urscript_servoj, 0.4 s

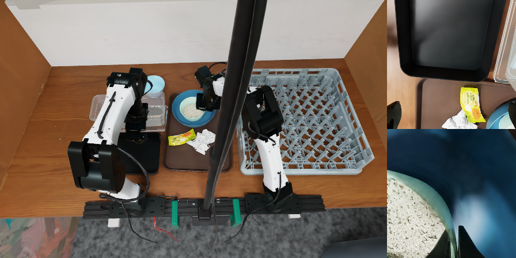R joints 29 128 98 -45 -2 33, 425 -18 48, 20 14 -97, -6 -99 -16, 5. L joints -9 85 77 -85 -3 -102, 240 228 196, -2 6 -100, 100 5 -1, 92. Camera -174 35 914, 50 0 -87, -2 -100 -1
servoj([0.5032, 2.2295, 1.7043, -0.7929, -0.0312, 0.5736]) # right
rq_move(241) # right
servoj([-0.1502, 1.4846, 1.3525, -1.4796, -0.0526, -1.7783]) # left
rq_move(3) # left

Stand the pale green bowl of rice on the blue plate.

servoj([0.5048, 2.2386, 1.7101, -0.8004, -0.0371, 0.5659]) # right
rq_move(254) # right
rq_move(1) # left
